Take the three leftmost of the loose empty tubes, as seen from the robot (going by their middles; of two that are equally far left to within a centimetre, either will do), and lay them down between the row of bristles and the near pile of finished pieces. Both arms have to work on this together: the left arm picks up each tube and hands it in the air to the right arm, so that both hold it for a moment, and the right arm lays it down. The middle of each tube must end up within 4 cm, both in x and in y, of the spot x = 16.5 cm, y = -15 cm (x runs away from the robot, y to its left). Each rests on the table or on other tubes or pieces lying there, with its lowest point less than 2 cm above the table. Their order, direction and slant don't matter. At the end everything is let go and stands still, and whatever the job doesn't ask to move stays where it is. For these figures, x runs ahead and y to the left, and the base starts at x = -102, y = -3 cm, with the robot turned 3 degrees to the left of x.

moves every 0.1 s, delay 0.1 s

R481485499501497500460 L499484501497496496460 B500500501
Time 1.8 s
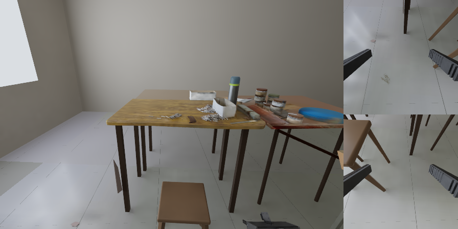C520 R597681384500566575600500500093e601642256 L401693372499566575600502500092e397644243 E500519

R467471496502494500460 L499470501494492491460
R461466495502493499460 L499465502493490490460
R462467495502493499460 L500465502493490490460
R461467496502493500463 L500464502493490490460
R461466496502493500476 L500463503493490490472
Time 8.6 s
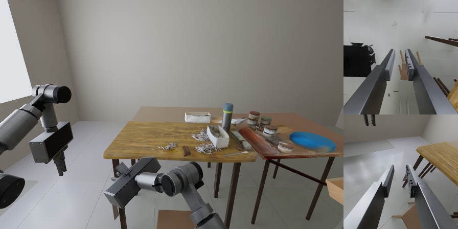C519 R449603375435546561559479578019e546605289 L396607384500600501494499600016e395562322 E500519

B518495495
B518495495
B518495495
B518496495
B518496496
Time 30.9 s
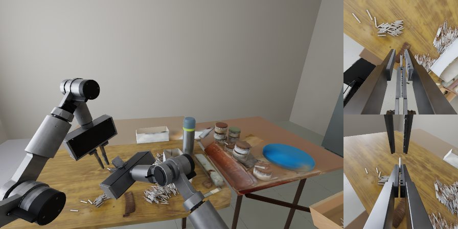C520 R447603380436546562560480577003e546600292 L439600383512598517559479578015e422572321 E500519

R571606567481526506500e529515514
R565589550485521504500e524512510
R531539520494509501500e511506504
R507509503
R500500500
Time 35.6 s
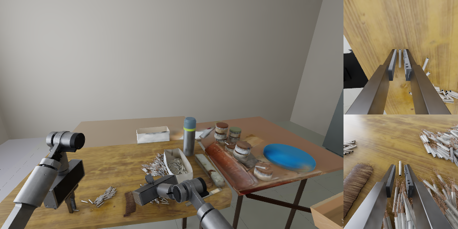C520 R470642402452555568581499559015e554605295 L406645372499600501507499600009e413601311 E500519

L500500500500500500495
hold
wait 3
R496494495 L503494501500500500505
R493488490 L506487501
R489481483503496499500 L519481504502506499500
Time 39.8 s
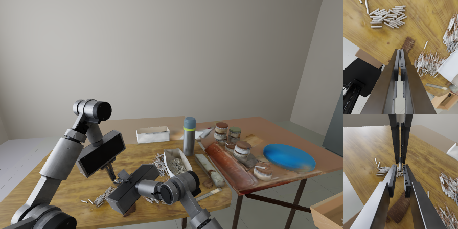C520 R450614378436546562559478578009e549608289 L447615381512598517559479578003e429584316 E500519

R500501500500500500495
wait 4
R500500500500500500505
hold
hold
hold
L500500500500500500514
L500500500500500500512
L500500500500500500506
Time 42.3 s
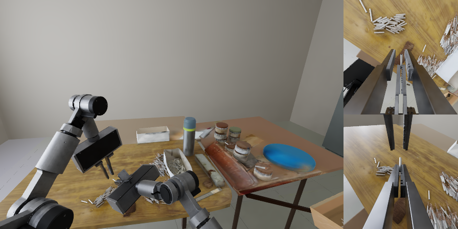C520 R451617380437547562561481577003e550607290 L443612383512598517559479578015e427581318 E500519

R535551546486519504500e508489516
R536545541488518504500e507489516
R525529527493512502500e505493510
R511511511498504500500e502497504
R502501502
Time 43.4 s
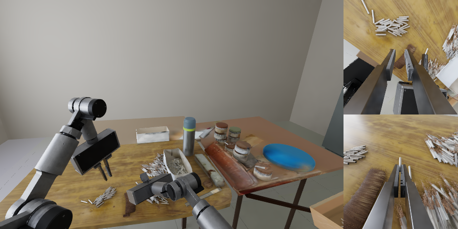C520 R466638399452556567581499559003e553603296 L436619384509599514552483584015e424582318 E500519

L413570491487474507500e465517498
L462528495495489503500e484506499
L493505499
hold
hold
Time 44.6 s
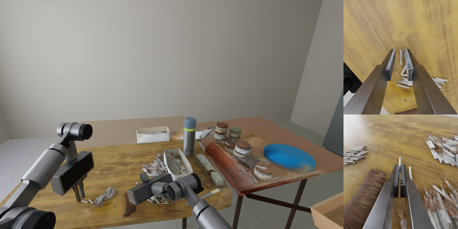C520 R466638400451555567581499559003e553603296 L409641383500600501524499597015e413588317 E500519

R500503500 L502503500500499501500
R500503500 L502504501
R500503500 L502503501
R500503500e496502495 L501502500
R500504500e496502495 L500502500
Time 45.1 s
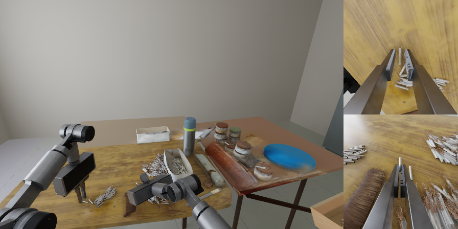C520 R466639400451555568581499559003e553603296 L411643383499600501524499597015e414589317 E500519

R500505499 L500503500
R500504500500501501500 L500503500
R500504500 L500502500
R500505500 L500502500
R500503500 L500503500
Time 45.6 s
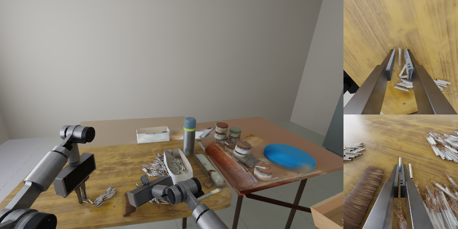C520 R466641400451555568581499559003e552604295 L411644383499600501524499597015e414589317 E500519

L500503500e494501500
L500503500e494501500
L499503499
R500500500 L500500500
L500500500
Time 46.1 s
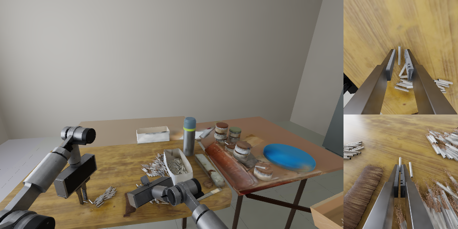C520 R466642400451555568581499559003e552604295 L412645383499600501524499597015e413590317 E500519

hold
hold
hold
hold
R500501500500500500514 L500501500500500500495
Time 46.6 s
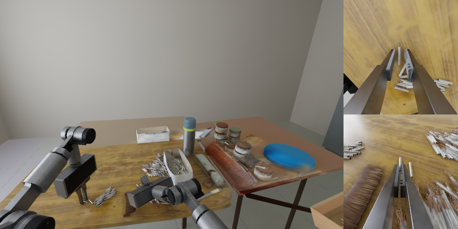C520 R466642400451555568581499559003e552604295 L412645383499600501524499597015e413590317 E500519

R500501500500500500512 L500500500500500500495
R500500500500500500505 L500500500500500500493
L500501500500500500494
L500501500500500500495
hold
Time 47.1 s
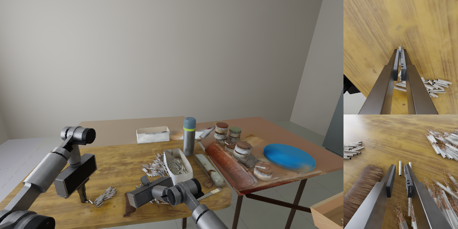C520 R466642400451555568581499559014e552604294 L412645383499600502524499597003e413590317 E500519

hold
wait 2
R497494494 L503494500500500500505
R494487489 L506487500
R490481483503495499500 L521479499503506499500
R487476478506491498500 L535473499505512497500
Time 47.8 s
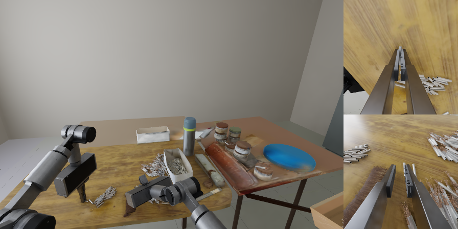C520 R464638397451555568580499560014e551605293 L413642382499600502525499597003e414589317 E500519

R487477477507490497500 L539474498505513497500
R487476476507490497500 L540472498506513497500
R487476476507490497500 L539473498506513496500
R486475476507490497500 L540472498506514496500
R487475476507490498500 L540472498506514497500
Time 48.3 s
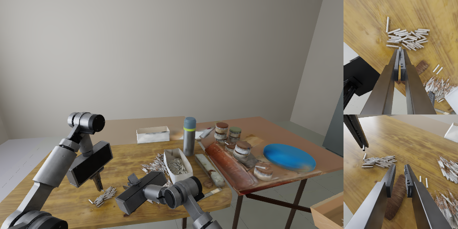C520 R456624384441549564567486573014e551610288 L434627382507599512547486587003e423589316 E500519

R487475476507490498500 L540471498507513497500
R492487487504495498500 L523484499504507498500
R498498497 L506497500
hold
hold
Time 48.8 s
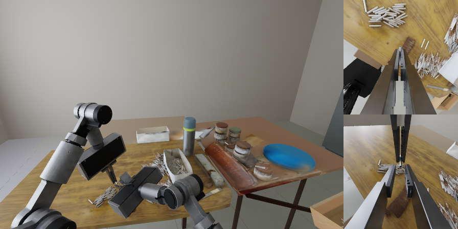C520 R452615376436545562559478578014e551611287 L447617381512598518559478578003e429586316 E500519

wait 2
R499500502
R498500503
R498500503
R498500503
R497500502
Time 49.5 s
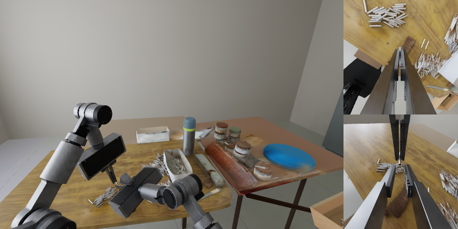C520 R452617377436546562559478578014e551611288 L447617381512598518559478578003e429586316 E500519

R496500502
R496500503
R498499502
hold
hold
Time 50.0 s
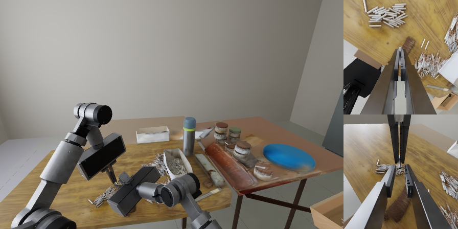C520 R451617379436546562559478578014e550609289 L447617381512598518559478578003e429586316 E500519

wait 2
R500500500500499500495
R500501500500500500495
R500501500500500501494
R500500500500500500494
R500500500500500500495
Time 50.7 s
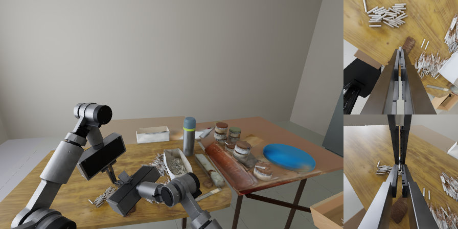C520 R450616378435545562559478578004e550609289 L447617381512598518559478578003e429586316 E500519

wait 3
R500501500500500500505
R500500500
hold
hold
L500500500500500500514
L500500500500500500512
L500501500500500500506
hold
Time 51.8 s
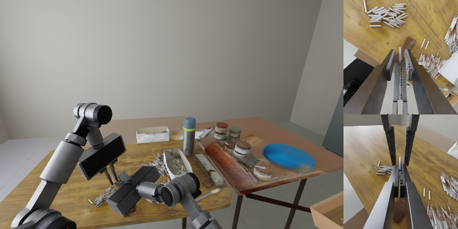C520 R450616378435545561559478578003e550609289 L447617381512598518559478578015e429586316 E500519

hold
hold
L494494503
L487488506
L490492505
L498498502
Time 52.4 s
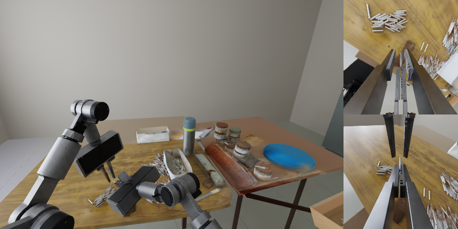C520 R450616378435545561559478578003e550609289 L443615383512598518559479578015e427584317 E500519

hold
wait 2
R503507506498502500500e500499502
R510523520493509502500e501494507
R519538534488516504500e502490512
R526544539487518504500e502487514
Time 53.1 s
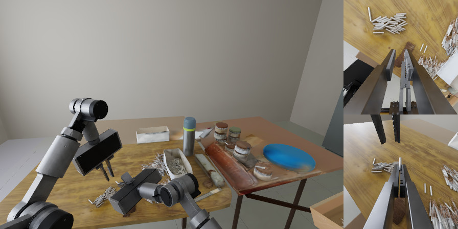C520 R453623384440549563566486574003e551608290 L443614383512598518559479578015e426583317 E500519

R528540535489517504500e502487513
R519525522493511503500e501492508
R507509508497504501500e500496503
R501501501
R500500501
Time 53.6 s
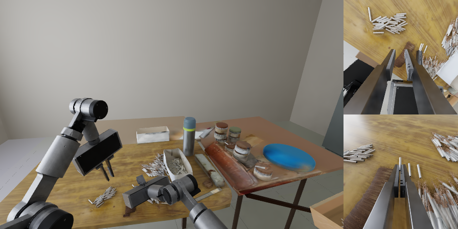C520 R463638396451556567580499559003e551603295 L443614383512598518559479578015e426583317 E500519

R500501501
hold
R500502500
R500504500
R501505500
R501505500
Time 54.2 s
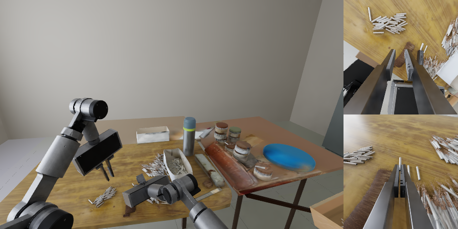C520 R463638397451555567580499559003e551603295 L443614383512598518559479578015e426583317 E500519

R500505500
R500504500
R500503501
R500505501
R500505500e496502495
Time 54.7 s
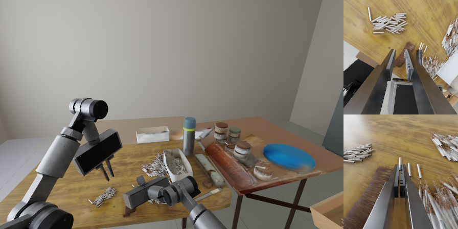C520 R463640397451555567581500559003e551603295 L443614383512598518559479578015e426583317 E500519

R500505500e496502495
R500506500
R500503500
hold
hold
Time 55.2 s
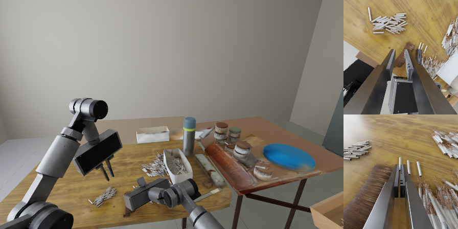C520 R463641397451555567581499559003e551604294 L443614383512598518559479578015e426583317 E500519

hold
hold
R500501500500501500514
R500501500501501500512
R500500500501500500506
hold
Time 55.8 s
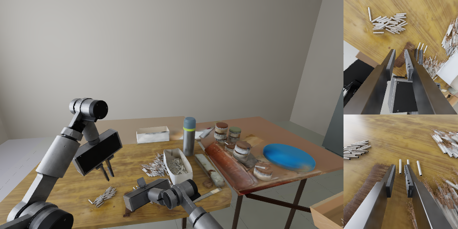C520 R463642397452555568581499559015e551604293 L443614383512598518559479578015e426583317 E500519

hold
hold
R507484491
R513468482
R516464479
R516463479
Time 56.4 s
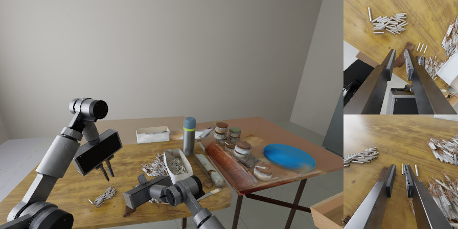C520 R466632392451555568581499559015e552608290 L443614383512598518559479578015e426583317 E500519

R509480488
R502496497
hold
hold
hold
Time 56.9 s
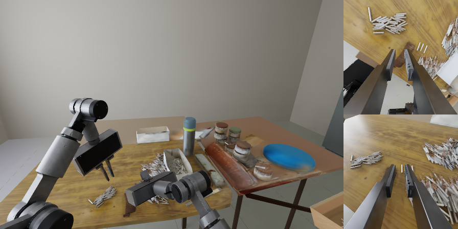C520 R469625387451554568581499559015e553611289 L443614383512598518559479578015e426583317 E500519

hold
hold
hold
hold
hold
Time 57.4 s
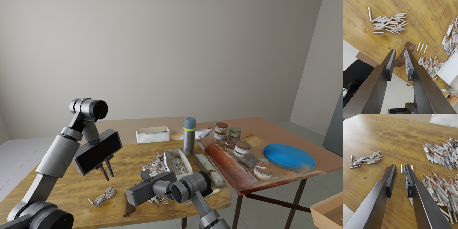C520 R469625387451555568581499559015e553611288 L443614383512598518559479578015e426583317 E500519

hold
hold
hold
hold
hold
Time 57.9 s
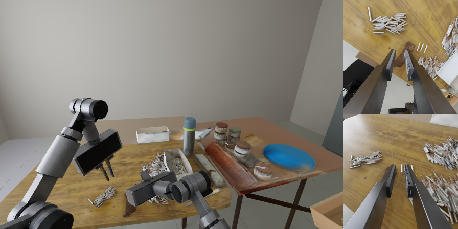C520 R469625387451555568581499559015e553611288 L443614383512598518559479578015e426583317 E500519

done
